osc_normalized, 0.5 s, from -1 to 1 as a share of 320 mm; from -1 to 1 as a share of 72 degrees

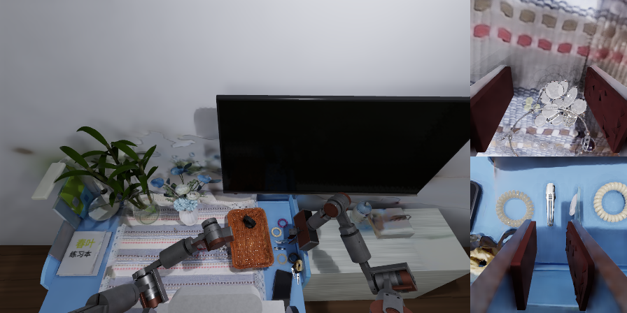R 422 -293 103, 0 37 -93, 100 0 0, 19. L 447 40 16, 12 -8 -99, 17 -98 10, 48. Camera -51 -37 1222, 67 -1 -75, -2 -100 -1

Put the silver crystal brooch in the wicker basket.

[0.002, 0.006, 0.002, 0.004, 0.000, 0.001, 0.57, 0.001, 0.001, -0.003, 0.008, 0.004, 0.001, 0.27]
